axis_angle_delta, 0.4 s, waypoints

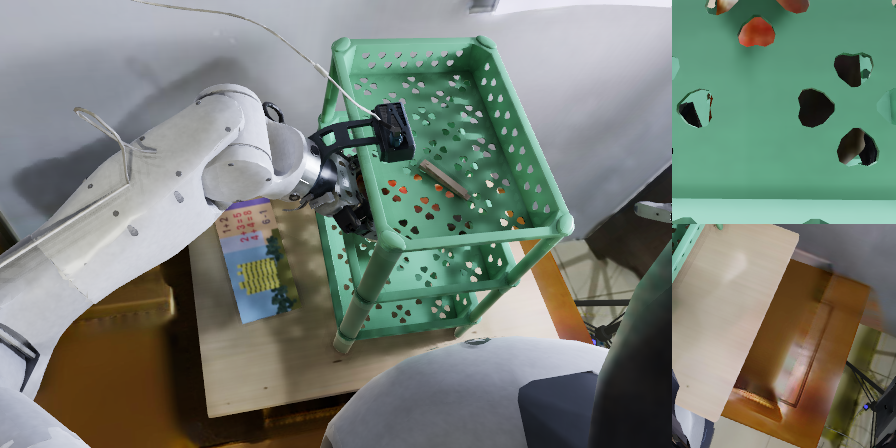R 353 -447 259, 74 30 -60, 37 -93 0, 126. L 387 -36 245, -2 -79 -61, -100 2 0, 90. Camera 30 197 858, 47 -23 -85, -22 -96 15

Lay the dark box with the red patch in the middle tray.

left position: 0.0 -1.0 -0.5; rotation: 0.03 0.04 -1.00 0.5; gripper: 4.9
